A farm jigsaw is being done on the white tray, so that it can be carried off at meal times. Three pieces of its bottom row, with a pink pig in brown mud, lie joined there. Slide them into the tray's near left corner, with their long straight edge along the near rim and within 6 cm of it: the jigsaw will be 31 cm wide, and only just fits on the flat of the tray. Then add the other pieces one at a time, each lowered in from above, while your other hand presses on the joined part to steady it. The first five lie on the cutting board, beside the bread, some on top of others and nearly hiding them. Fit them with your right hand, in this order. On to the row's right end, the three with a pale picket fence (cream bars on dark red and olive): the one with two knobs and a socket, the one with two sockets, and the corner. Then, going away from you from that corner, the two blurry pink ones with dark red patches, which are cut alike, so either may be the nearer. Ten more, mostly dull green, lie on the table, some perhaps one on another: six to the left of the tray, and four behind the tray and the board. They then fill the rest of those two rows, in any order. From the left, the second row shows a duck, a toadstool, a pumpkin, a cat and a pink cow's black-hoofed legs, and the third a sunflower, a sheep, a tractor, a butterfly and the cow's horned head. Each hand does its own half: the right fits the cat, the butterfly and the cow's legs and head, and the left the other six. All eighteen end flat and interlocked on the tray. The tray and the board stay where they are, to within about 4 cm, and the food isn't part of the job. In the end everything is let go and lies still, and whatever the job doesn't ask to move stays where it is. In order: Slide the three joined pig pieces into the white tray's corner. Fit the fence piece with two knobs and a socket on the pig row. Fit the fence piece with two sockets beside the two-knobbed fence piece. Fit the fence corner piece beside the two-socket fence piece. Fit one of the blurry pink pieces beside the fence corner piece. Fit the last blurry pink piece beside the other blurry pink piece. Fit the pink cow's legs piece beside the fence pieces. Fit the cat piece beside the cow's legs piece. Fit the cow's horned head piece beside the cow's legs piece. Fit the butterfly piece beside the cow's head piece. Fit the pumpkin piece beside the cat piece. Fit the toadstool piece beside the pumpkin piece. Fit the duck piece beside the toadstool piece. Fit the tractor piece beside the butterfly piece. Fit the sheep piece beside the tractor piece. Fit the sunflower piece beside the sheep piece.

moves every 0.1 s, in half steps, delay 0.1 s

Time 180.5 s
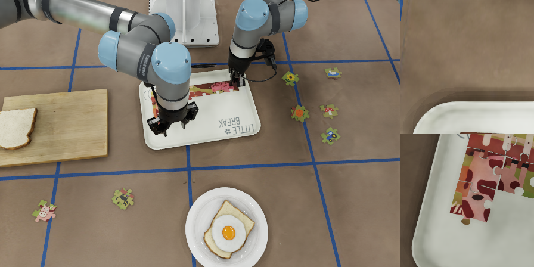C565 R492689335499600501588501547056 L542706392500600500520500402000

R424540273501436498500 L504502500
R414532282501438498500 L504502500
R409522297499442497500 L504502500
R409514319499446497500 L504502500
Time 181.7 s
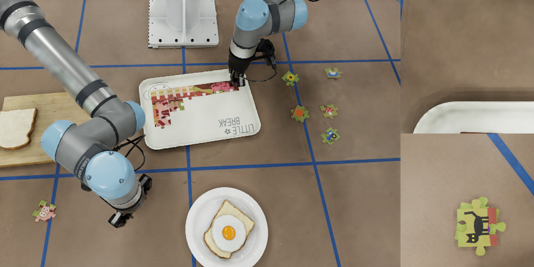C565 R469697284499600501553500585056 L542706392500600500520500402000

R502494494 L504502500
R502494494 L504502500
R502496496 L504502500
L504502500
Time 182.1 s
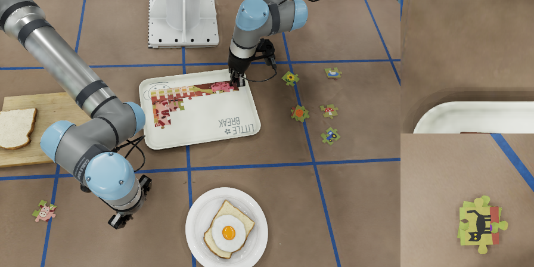C565 R469696283499600501553500585056 L542706392500600500520500402000

L504502500
L504502500
L504502500
L504502500
R486520511 L504502500
R459554530500498500500 L504502500
R443572541 L504502500
R448568539 L504502500
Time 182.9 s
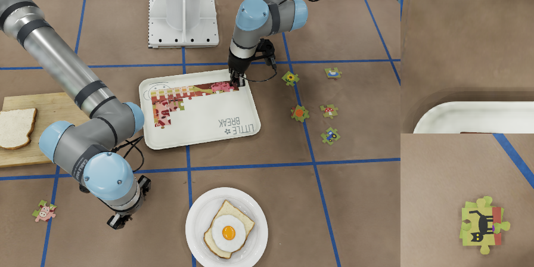C565 R468698283500600500553500585056 L542706392500600500520500402000

R462552532 L504502500
R478532521 L504502500
R488518512 L504502500
R494512508 L504502500
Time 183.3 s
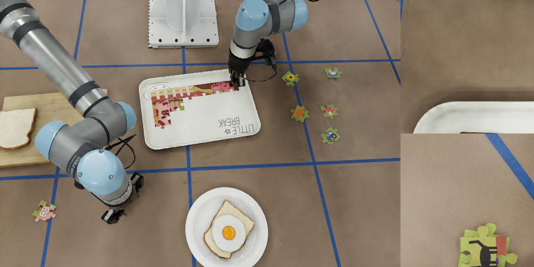C565 R463704287500600500552500585056 L542706392500600500520500402000

R497508507 L504502500
R499506506 L504502500
R500504504 L504502500
L504502500
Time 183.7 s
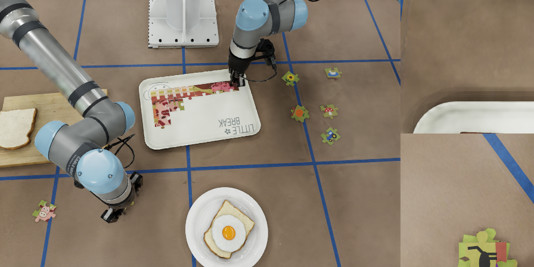C565 R462705287499600500552500585056 L542706392500600500520500402000

L504502500
L504502500
L504502500
L504502500
R500500500 L504502500
R500502500 L504502500
R500504500 L504502500
R500506500 L504502500
R498508499 L504502500
R500510500 L504502500
R500508500 L504502500
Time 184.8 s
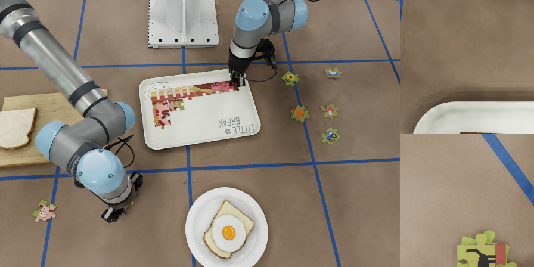C565 R462706288499600500552500585056 L542706392500600500520500402000

R502506501 L504502500
L504502500
L504502500
L504502500
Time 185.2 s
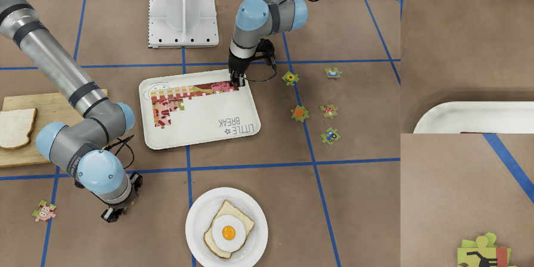C565 R462707288499600500552500585056 L542706392500600500520500402000

R503498499501500498494 L504502500
R500498500500500500494 L504502500
R500498500500500500494 L504502500
L504502500
R498498499500500500495 L504502500
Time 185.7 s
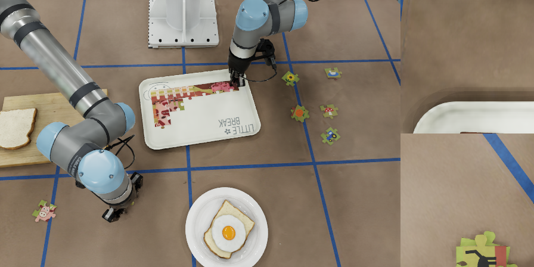C565 R462707288500600500552500586050 L542706392500600500520500402000

R500498500500500500495 L504502500
R498498499500500500495 L504502500
L504502500
R498500499500500500494 L504502500
